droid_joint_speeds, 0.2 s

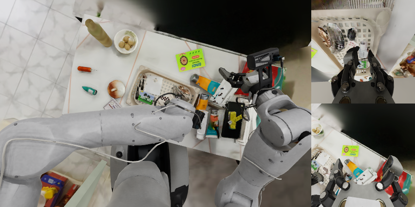R joints -87 -74 113 -118 -57 -25 66, 453 -341 174, 78 23 -58, 27 -96 -1, 121. L joints 6 -101 20 -74 21 -24 -66, 284 -116 40, 0 -1 -100, -91 42 0, 24. Camera 359 -63 705, -7 0 -100, -4 -100 0

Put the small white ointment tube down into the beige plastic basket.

[0.00, 0.00, 0.00, 0.00, 0.00, 0.00, 0.00, 0.00, 0.06, -0.04, 0.04, 0.08, 0.05, -0.02, 0.06, 1.00]
